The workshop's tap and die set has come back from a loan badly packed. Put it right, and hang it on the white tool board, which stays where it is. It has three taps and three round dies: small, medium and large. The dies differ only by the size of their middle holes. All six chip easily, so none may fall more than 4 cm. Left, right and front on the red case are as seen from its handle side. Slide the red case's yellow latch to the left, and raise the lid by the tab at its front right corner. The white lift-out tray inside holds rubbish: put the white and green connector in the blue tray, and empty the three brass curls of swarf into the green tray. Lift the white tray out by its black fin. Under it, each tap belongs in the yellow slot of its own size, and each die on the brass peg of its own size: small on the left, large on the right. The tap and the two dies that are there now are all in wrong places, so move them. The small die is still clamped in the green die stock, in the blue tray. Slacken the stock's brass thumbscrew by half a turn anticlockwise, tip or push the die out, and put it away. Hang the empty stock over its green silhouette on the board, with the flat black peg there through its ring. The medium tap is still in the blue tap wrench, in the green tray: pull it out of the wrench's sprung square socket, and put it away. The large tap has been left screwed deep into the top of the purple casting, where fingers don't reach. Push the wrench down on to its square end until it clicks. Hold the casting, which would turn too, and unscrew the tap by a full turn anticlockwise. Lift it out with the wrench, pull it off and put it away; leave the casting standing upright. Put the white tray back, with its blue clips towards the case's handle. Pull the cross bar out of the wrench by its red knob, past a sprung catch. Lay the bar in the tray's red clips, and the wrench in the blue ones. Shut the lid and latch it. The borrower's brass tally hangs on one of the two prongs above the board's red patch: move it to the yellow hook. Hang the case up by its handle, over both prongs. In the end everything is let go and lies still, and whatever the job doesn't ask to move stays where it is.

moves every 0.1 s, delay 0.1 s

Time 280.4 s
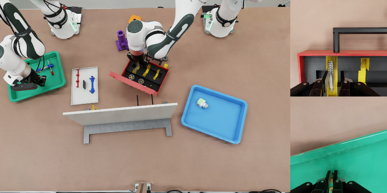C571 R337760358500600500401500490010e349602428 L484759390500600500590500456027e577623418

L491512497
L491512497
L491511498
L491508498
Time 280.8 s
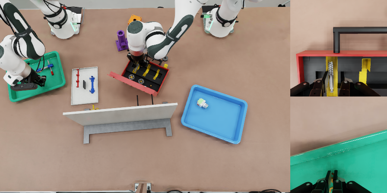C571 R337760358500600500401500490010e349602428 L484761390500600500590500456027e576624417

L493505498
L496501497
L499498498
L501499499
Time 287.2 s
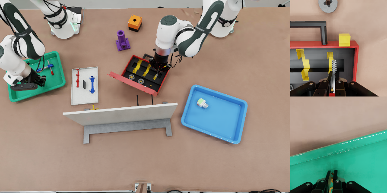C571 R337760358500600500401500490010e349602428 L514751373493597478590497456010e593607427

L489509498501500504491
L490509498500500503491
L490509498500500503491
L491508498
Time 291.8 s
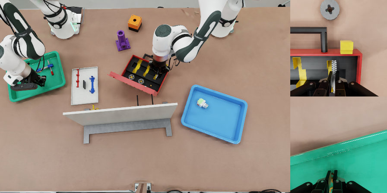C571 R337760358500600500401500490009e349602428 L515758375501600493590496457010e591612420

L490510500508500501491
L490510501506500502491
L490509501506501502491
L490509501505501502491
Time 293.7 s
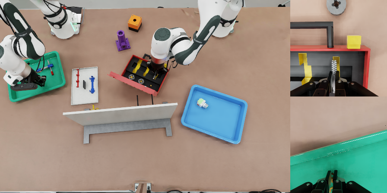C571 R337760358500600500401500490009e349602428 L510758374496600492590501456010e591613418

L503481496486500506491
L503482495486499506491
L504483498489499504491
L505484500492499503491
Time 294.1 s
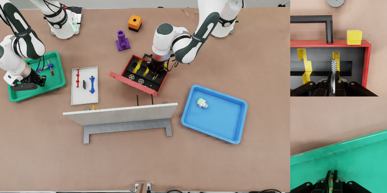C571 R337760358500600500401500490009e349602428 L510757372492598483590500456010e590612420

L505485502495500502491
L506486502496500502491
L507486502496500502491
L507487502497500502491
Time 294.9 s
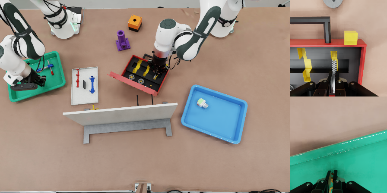C571 R337760358500600500401500490009e349602428 L511753372490597478590500456010e591610425

hold
L499504499
L498504499
L497504499
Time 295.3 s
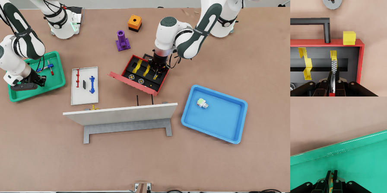C571 R337760358500600500401500490009e349602428 L512752372490597478590499456010e592609426

L497504499
L497504499
L497504499
L497504499
L497504499
L497503499
L497502498
L496501498
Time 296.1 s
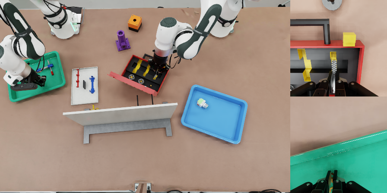C571 R337760358500600500401500490009e349602428 L512753373490597478590499456010e591609425

L497500498
L498500499
hold
hold
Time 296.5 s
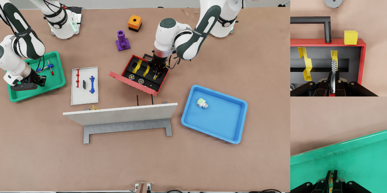C571 R337760358500600500401500490009e349602428 L511754372490597478590500456010e591610425

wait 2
L500501501
L500504501
L500506501
L500508502
L500509502
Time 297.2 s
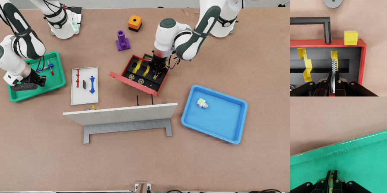C571 R337760358500600500401500490009e349602428 L511754373490597479589499455010e591610424

L501508502500498500491
L501507503
L502506503501498500491
L502505504
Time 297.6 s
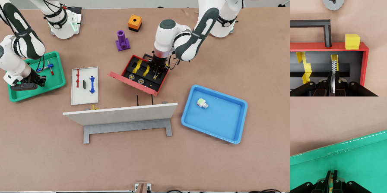C571 R337760358500600500401500490009e349602428 L511757374490597479590500456010e590611423

L503504505
L504504505502499500491
L505505507
L505505507504499498491
L505506507506499497491
L505507506509499496491
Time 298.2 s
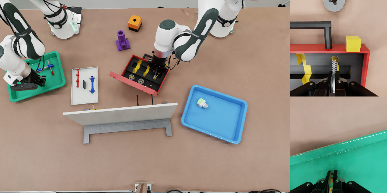C571 R337760358500600500401500490009e349602428 L511757374491598480590500456010e590611423

L504507505510499495491
L502506503510499495491
L501505502509500495491
L501504502510500495491
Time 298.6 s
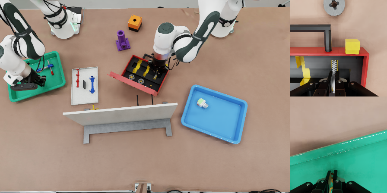C571 R337760358500600500401500490009e349602428 L512759375495599489590500457010e591613420

L501504502510500495491
L501503502510500496491
L501503502510500496491
L501503503508500497491
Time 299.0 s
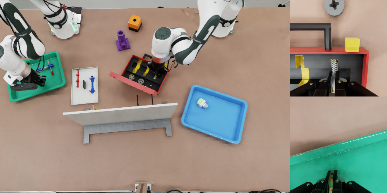C571 R337760358500600500401500490009e349602428 L512760375498600495590499457010e591614417

L501502503506500498491
L501501504505500498491
L501500504504500499491
L501499504503500499491
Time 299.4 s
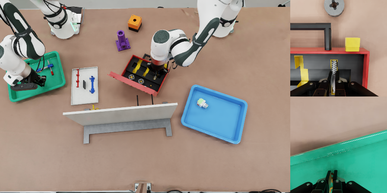C571 R337760358500600500401500490009e349602428 L512760375499600498590500457010e591615416

L502499503
L502499503
L501500502
L501500501
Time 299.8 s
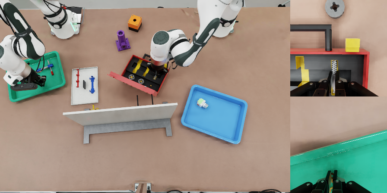C571 R337760358500600500401500490009e349602428 L512760375500600500590500457010e591615415

hold
hold
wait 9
R500501500500500500517 L501500501500500500515
R500501500500500500517 L501499500500500500515
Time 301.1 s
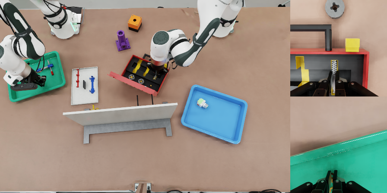C571 R337760358500600500401500490009e349602428 L512760375500600500590500457010e591615415

R500501500500500500517 L501499500500500500515
R500500500500500500508 L500499499500500500505
R498487502500502500500 L499490499
R495474504500504500500 L499481499
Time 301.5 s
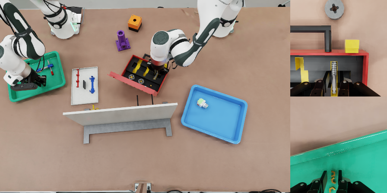C571 R337760358500600500401500490026e350602429 L512760376501600500590500457024e591615416

R485468513500512500508 L499470498
R476464523500519500508 L501460495
R480471522500517500508 L503464494
R481475525500519500500 L511466506497500499530
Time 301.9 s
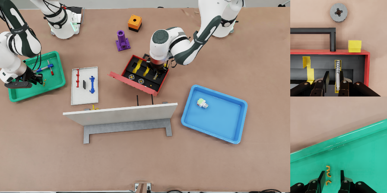C571 R331753361499600500400499501034e350600435 L511755376500600502590501457024e593613417

R483478525500521499500 L517470520497500499530
R487482522500519499500 L520475524498500499529
R487483520500519499500 L526480531497500499515
R488483518500519499500 L530483534497500499500
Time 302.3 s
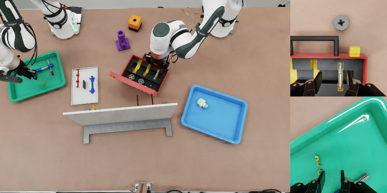C571 R325750367499600500402499518034e351598442 L513749383500600503590501457054e595609423

R488483518500520499500 L532486537496500500500
R487483517500520499500 L532490539496500501500
R487484517500520499500 L532494538495499501500
R489485516500520499500 L532497535494499501500
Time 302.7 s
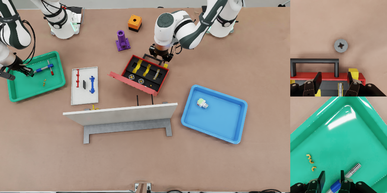C571 R321747371499600500407499536034e351597446 L519749397501600505590501456054e598604432

R489486516500522499500 L527506527494499501500
R490487515499523499500 L522512518494499502500
R492488513499519499500 L515512509495499502500
R493491512499521499500 L509506502495499502500
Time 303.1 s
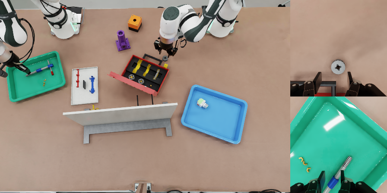C571 R317745375500600500416500554034e352596449 L526753406501600504590501456054e599601437

R493493512500524499500 L504501497495499501500
R493496511500527499500 L500498494495499502500
R493499510500528500500 L499497493495499502500
R495502508499526500500 L499497493495499502500
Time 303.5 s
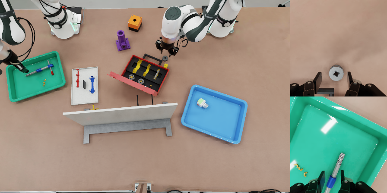C571 R315746378500600501431499572034e352596450 L527754407501600504590501456054e599601437

R497504505499523500500 L500497493495499501500
R498506503499519500500 L501497495496499501500
R499506501499515500500 L501497497497499500500
R498507499499513500500 L502496498
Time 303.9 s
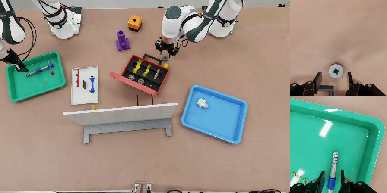C571 R314747380500600500446500584034e352596450 L526754405500600502590501457054e599601437

R498509498500513500500 L502496498
R498510497500513500500 L502496498
R499509497500509500500 L502497499
R499508497500506500500 L502499500
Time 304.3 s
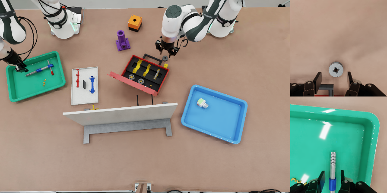C571 R314748380500600500456500590034e351596450 L527753405500600500590500457054e599601438

R499506497500504500500
R499505496
R499504496
R499504496
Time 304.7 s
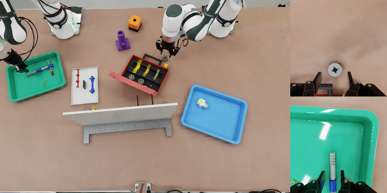C571 R314749380500600500457500590034e351596449 L527753405500600500590500457054e599601439

R499504497
R499503497
R499501497
R499500497
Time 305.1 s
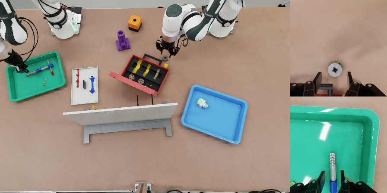C571 R314750380500600500459500591034e350597448 L527753405500600500590500457054e599601439

R499499497
R499499498
hold
hold
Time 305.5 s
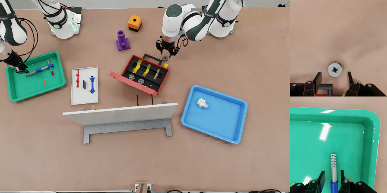C571 R313750379500600500459500591034e350597447 L527753405500600500590500457054e599601439

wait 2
R505508502 L499507500
R508515502 L499512500
R508515502 L499513501
R507519501 L497518502
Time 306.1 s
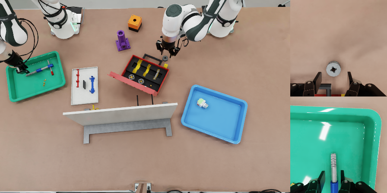C571 R315753379500600500459500591034e349597444 L528754404502600498590497457054e599601438

R506519501 L495520502
R504516501 L493519502502500503500
R504514501 L491518502502500503500
R503512500 L490516502502500503500
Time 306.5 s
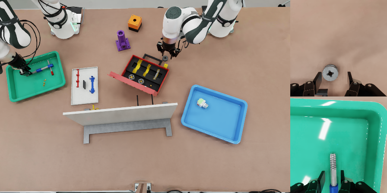C571 R315757380500600501459499591034e347599440 L529757405503600498590497457054e598602435

R503510499 L490514501502500503500
R503508499 L489511501502500503500
R502506499 L489510500502500503500
R502506498 L489510500502500503500
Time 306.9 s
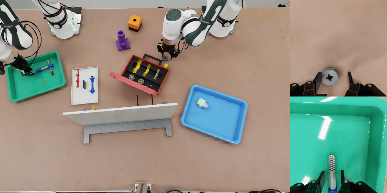C571 R315760380500600501459499591034e345600438 L530760405503600499590497457054e597604433

R502506498 L489510500502500503500
R502506498 L489511500501500503500
R502505498 L489510500501500503500
R502503498 L490509501502500502500
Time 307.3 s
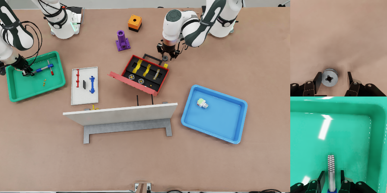C571 R315762380500600501459499591034e344600436 L529761405502600498590497457054e596604432

R502501497 L491509501502500502500
R502500497 L491509501503500502500
R502500497 L492508501502499502500
R502500498 L491508501502499502500
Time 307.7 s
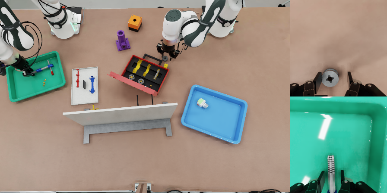C571 R315762380500600501459500591034e344600435 L529761405502600498590497457054e596605431

R502500498 L491506500502500502500
R502500499 L493504500
R502500500 L496502500
L498499499
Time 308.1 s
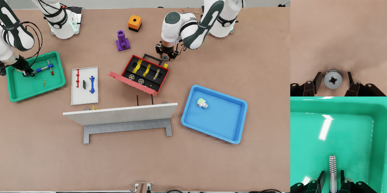C571 R316762379500600500459500591034e344600435 L527763405501600501590500457054e594606429

L501498499
R499500502 L502497498
R499500502 L502497499
R499500502 L502497499
R499500502 L502497499
R500500502 L502497499
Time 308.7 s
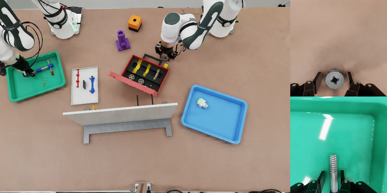C571 R316762379500600500459500591034e344600435 L526764405500600501590500457054e594606428

L502497499
L502497499
L502497499
L502497499
L502497500
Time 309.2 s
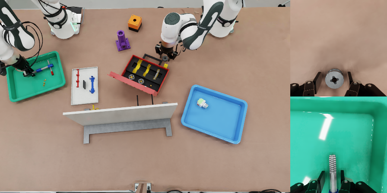C571 R316762379500600500459500591034e344600435 L527764405500600501590500457054e594606428

L502497500
L502498501
L502499502
L502500502
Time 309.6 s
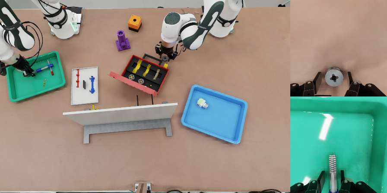C571 R316762379500600500459500591034e344600435 L526763404500600500590500457054e595606429

L503500503
L503500502
L502500502
R499499500500500500466 L501500501500499500460
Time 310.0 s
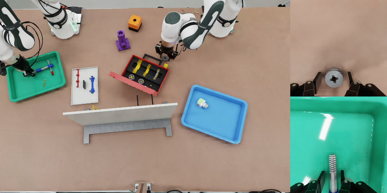C571 R316762379500600500459500591034e344600435 L527763405500600500590500456054e595606429

R499499500500500500466 L500500500500499500460
R500499500500500500466 L500500500500499500460
R500499500500500500482 L500500500500499500464
R500499500500500500487 L499500500500499500464
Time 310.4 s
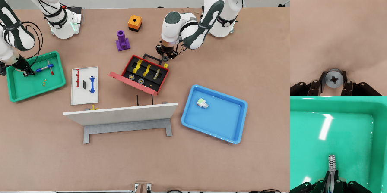C571 R316762380500600500459500591013e344600435 L527763405500600500590500456036e595606429

R500499500500500500487 L499500500500499500464
R500499500500500500487
hold
hold
hold
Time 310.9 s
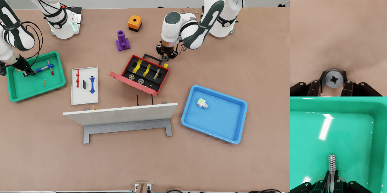C571 R316762380500600500459500591013e344600435 L527763405500600500590500457036e595606429

hold
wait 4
R500488500 L499489500
R500477500 L499478500
R500466500 L499467495
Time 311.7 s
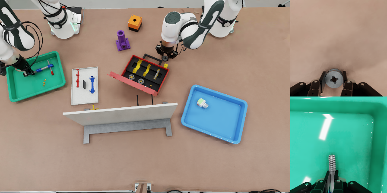C571 R316761379500600500459500591013e345600437 L526762405499600501591501459036e596605431

R500458500 L501460489
R500449501 L499457471499502499490
R500444501 L494456457499502499490
R501443502 L490461451
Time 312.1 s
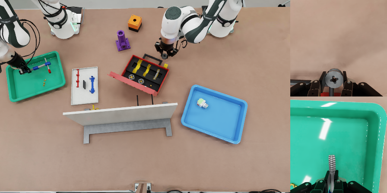C571 R316750379500600500459500591013e351597447 L525750400499600500591500459036e599601437

R501443502 L486467451
R500445502 L484474455
R500457502 L487483467502502500490
R499463501 L487491465503502500490
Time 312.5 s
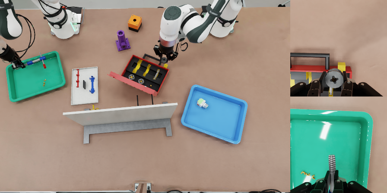C571 R316735379500600500459500591013e358595461 L522740387500600497591499459036e601600439

R498467500 L487497461503502500490
R498468499 L486501453504503500490
R497474499 L487506459504503500490
R497481498 L482519460504503499490
